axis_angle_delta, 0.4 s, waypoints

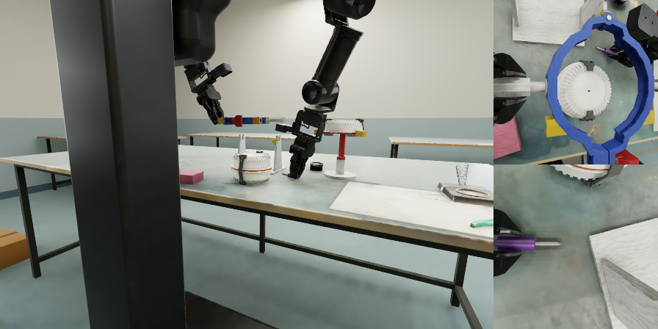R 403 -187 13, 8 24 -97, 96 -28 1, 16. L 306 94 212, 0 -43 -90, -100 2 -1, 21. Camera -479 -451 212, 87 47 -18, 47 -88 0

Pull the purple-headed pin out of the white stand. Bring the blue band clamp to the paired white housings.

right position: -0.2 0.2 -0.1; rotation: 0.41 0.58 0.70 0.4; gripper: 0.0
left position: -1.3 -1.6 -4.6; rotation: 0.33 0.92 -0.21 0.4; gripper: 0.0
